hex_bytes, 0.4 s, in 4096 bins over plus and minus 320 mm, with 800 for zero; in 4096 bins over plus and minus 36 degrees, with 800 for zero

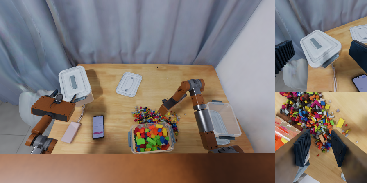R 177 750 363, -11 99 6, 77 4 63, 30. L -403 607 395, -2 37 93, 94 33 -11, 88. Base. Camera 920, 0 83 57, 100 0 0

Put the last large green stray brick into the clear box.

82389D97B83881E489A7C800800800800800800000800800800
